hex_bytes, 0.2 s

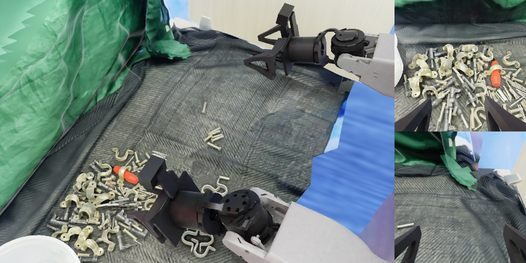R 139 562 699, -84 34 42, 44 -3 90, 89. L -97 583 310, -79 48 38, 43 0 90, 55. Camera 684, 0 78 63, 100 0 0

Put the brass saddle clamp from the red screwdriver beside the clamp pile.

8008008008008008000217F28BF90880574480760E
